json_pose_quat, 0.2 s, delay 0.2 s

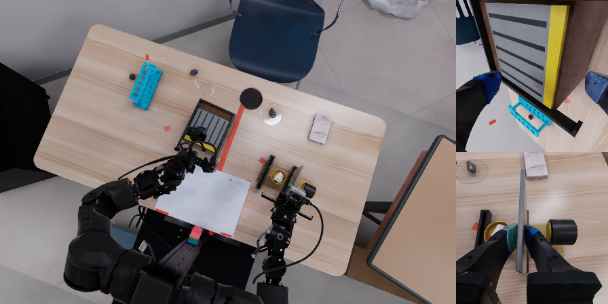R 318 -248 135, 82 -10 -57, -11 -99 1, 5. L 360 91 119, 67 -6 -74, -74 8 -67, 93. Camera 216 -62 1137, 14 5 -99, 33 -94 0
{"right": {"position": [0.318, -0.248, 0.135], "rotation": [0.031, 0.885, -0.047, 0.463], "gripper": 0.005}, "left": {"position": [0.360, 0.091, 0.119], "rotation": [0.244, -0.624, 0.693, -0.264], "gripper": 0.093}}

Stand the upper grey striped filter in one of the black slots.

{"right": {"position": [0.320, -0.247, 0.131], "rotation": [0.029, 0.884, -0.045, 0.464], "gripper": 0.000}, "left": {"position": [0.360, 0.091, 0.118]}}
